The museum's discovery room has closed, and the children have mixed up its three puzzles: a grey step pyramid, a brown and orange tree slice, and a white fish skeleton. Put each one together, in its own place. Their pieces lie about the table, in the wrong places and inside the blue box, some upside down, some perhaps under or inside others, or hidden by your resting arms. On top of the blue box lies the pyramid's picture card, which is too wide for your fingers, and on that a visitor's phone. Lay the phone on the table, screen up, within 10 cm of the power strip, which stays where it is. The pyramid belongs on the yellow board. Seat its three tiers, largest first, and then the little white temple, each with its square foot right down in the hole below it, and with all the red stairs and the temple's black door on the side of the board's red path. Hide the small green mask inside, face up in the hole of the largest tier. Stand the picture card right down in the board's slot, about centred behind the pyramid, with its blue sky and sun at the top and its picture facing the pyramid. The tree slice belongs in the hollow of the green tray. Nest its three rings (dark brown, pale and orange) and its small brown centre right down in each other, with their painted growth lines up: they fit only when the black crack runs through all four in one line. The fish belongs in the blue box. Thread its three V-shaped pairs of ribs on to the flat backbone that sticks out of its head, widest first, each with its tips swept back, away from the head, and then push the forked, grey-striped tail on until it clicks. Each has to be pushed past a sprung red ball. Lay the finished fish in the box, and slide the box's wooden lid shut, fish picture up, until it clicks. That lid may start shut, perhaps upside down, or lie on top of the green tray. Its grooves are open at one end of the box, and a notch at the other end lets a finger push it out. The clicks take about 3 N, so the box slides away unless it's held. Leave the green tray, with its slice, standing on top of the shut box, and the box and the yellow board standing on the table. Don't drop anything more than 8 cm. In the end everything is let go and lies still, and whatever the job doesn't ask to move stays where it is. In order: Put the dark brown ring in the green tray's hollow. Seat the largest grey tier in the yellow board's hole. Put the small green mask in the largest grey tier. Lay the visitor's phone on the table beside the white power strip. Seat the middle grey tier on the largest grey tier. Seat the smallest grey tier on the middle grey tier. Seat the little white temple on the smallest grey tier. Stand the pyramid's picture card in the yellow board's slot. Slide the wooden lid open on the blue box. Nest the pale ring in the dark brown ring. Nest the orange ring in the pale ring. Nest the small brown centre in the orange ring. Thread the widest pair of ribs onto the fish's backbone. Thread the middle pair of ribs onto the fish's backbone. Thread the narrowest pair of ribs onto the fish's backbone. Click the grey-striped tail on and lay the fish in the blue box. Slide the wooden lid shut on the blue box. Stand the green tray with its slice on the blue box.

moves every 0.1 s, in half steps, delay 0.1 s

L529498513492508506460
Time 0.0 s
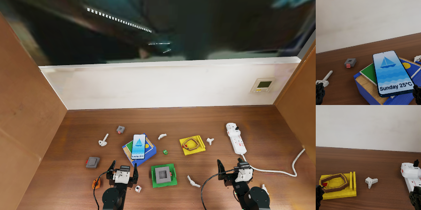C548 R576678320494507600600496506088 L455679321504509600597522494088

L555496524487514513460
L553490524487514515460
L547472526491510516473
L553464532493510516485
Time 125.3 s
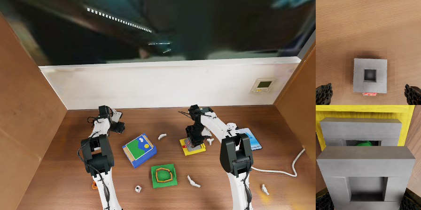C548 R542709361483598495525499403060 L428712395513587547596501472071

R498524510500504498490
R502524506
R504524498496502496490
R504524496494502496490
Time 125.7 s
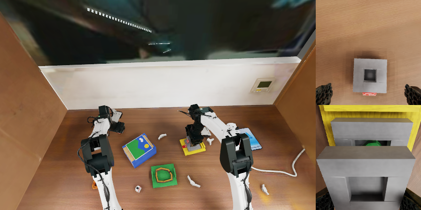C548 R542709364482598498523503403060 L428712395513587547596501472071

R504526494494502496490
R504524492492502496490
R504524492492502496490
R504518494494500498490
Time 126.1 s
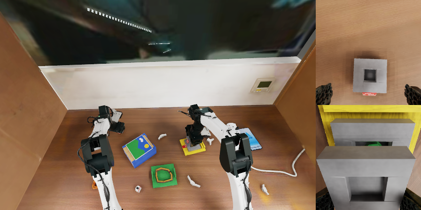C548 R542710364482598498523502403060 L428712395513587547596501472071

R502508496
hold
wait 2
R502506500
R502512500
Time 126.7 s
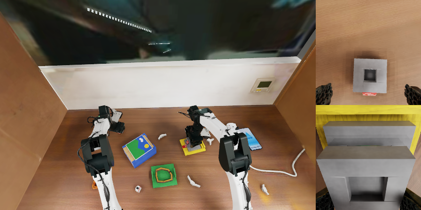C548 R542712363483598496522500403060 L428712395513587547596501472071

R502514500
R500512504
R500510504500500500490
R502510504
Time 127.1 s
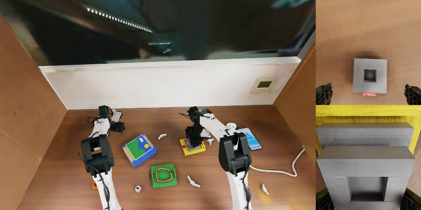C548 R542713362483598495522499403060 L428712395513587547596501472071

R500508504
R500504504
R500502504
R500502504
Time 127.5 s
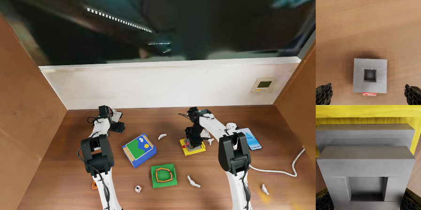C548 R542714362483598494522498403060 L428712395513587547596501472071

R500502504
R500502504
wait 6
R500498502
hold
hold
hold
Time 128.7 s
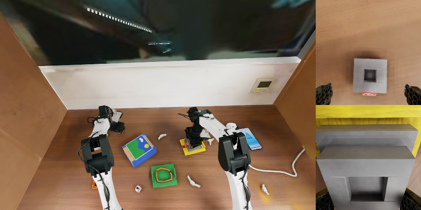C548 R542715363483598495522499403060 L428712395513587547596501472071

hold
hold
R500498502
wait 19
R500498502
R500498504
R500500502
R502504500
R502508496
R502510496
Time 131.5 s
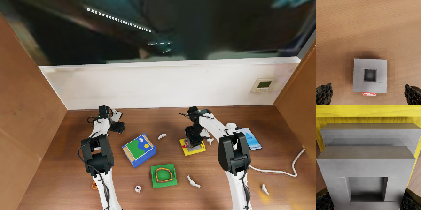C548 R542714364483598496523500403060 L428712395513587547596501472071

R502510496
R502510496
R502510496
R500510494
R500508494
R502508494
R502508494
R502508492
R502506494
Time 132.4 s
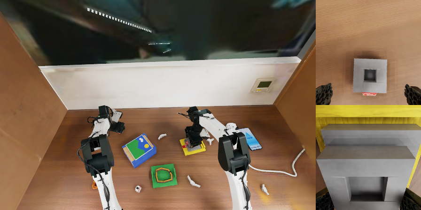C548 R541715364483598496523500403060 L428712395513587547596501472071

R502504496
R502504496
R500502496
R500502496
R502480496502500500490
R502458494506502502490
R502454492506500500490
R502452494
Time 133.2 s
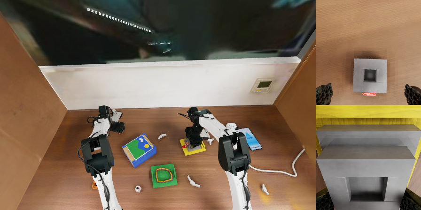C548 R542715363483598495523499403060 L428712395513587547596501472071

R502444502508500500490
R502442502510500500490
R500450506510500500490
R500458510510500500490
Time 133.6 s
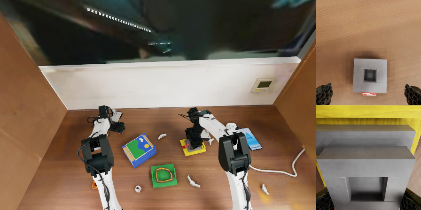C548 R542715361484598493523497403060 L428712395513587547596501472071

R500464510510500500490
R501470512508500500490
R500476510508500500490
R499482512506500500490
R500482510
R500482510
R500482510
R498482510
R500482510
R501482512506500500490
R498482510506500500490
R498482510
R498484508
R498488506
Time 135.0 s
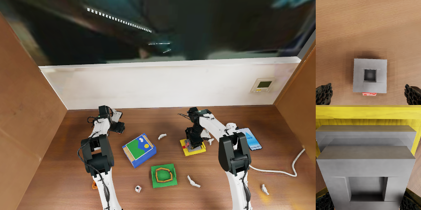C548 R542714362484599494523497403060 L428712395513587547596501472071

R498490504
R498492502
R500492500
R500494500
R500494500
R500494500
R500494500
R500494500
R500494500
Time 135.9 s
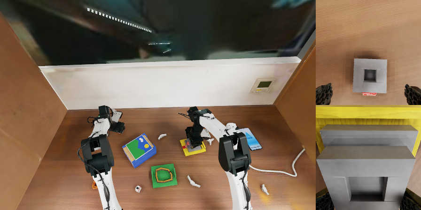C548 R542714362484599495523498403060 L428712395513587547596501472071

hold
hold
hold
hold
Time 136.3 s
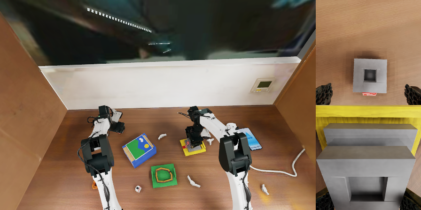C548 R542713363484599495523499403060 L428712395513587547596501472071

R498502504502500500490
R496502508504500500490
R496506510
R496510510504500502490
R496512504502500500490
R500516494496500498490
R499516488494500498490
R500516490
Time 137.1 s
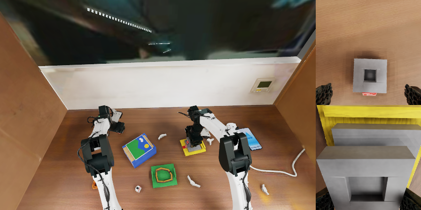C548 R542713364484599498523501403060 L428712395513587547596501472071

R500516490
R500516490
R500516490
R500516490
R500514492
R500512494
R500510496
R500508498
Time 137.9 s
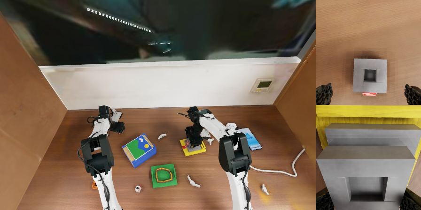C548 R542714363484599496523500403060 L428712395513587547596501472071

R500508498
R500506498
R500506498
R500506500
R502506500
R500506500
R500506500
R500506500
R500506500
R500504500
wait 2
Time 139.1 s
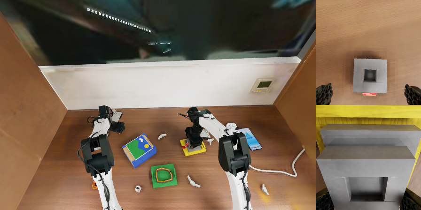C548 R542714363484599495523499403060 L428712395513587547596501472071

hold
R500500500
R502500498
R502500496
R502500496
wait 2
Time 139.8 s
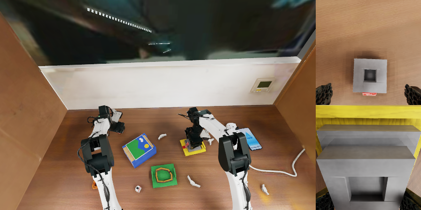C548 R542715362484599495523499403060 L428712395513587547596501472071

hold
R500496500
R500494502
R500494502
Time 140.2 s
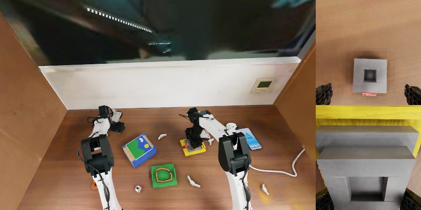C548 R542715362485599494523498403060 L428712395513587547596501472071

R500492502
R500492502
R500492502
R500492502
R500492502
R500492502
R500492502
R500492502
R500492502
R500492502
R500492502
R500494502
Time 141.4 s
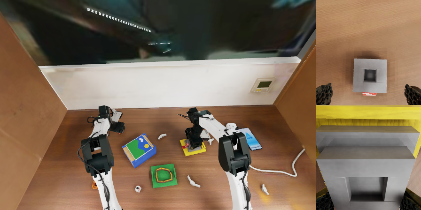C548 R542715362485599494523498403060 L428712395513587547596501472071

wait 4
R500500502
R500502502
R500504502
R500506502
R500506500498500498490
R500506500
R500506502
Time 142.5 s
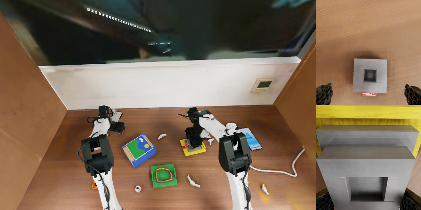C548 R542715362485599495523499403060 L428712395513587548596501472071

R498506504
R498506504
R498506504
R498506504
R498508502
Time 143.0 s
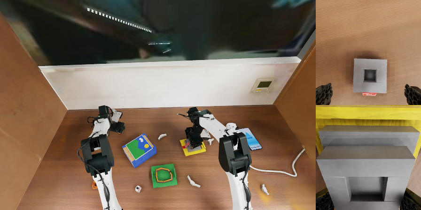C548 R542714362485599496523500403060 L428712395513587548596501472071

R498510498
R500512496
R500512496
R500512496
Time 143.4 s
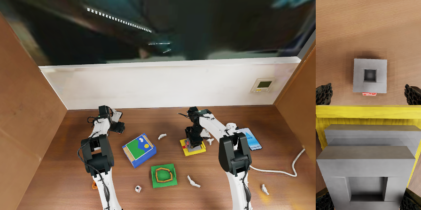C548 R542714363485599497523500403060 L428712395513587548596501472071

R500510496
R500504498
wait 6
R500480498502500502490
R500458496506500502490
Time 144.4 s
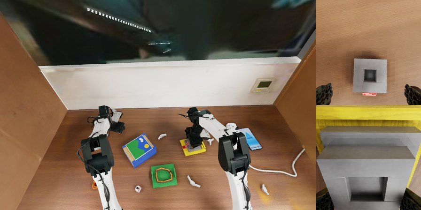C548 R542715363485599495523499403060 L428712395513587548596501472071

R500456496506500502490
R500452498508500502490
R500448502510502502490
R500446506512502503490
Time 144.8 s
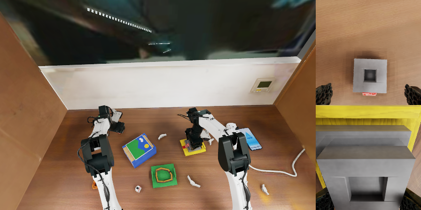C548 R542715360486599492523495403060 L428712395513587548596501472071

R498454508512502503490
R498460510512502503490
R498466508510502504490
R498472508508502504490
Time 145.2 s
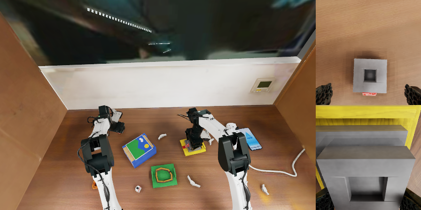C548 R542715360486599492522495403060 L428712395513587548596501472071

R498476506508500502490
R498482506506500502490
R500484506506500502490
R500482506506500502490
R500482506506500502490
R500482506506500502490
R500482506506500502490
R500484506
R500484506
R500484504
R500484504
R500484504
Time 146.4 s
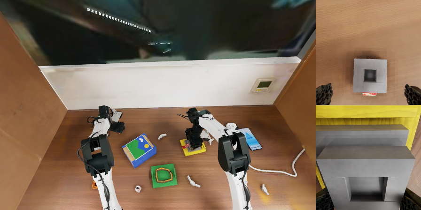C548 R542715360486599492522495403060 L428712395513587548596501472071

R500486502
R502490500
R502496500
hold
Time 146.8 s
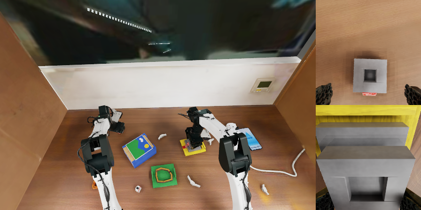C548 R542713361486599494522497403060 L428712395513587548596501472071

R502504498
R502504498
R502504498
R502504498
R500504498
R500504498
R500504498
R500504498
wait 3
R498502504502500500490
R498502510504500502490
R499504512
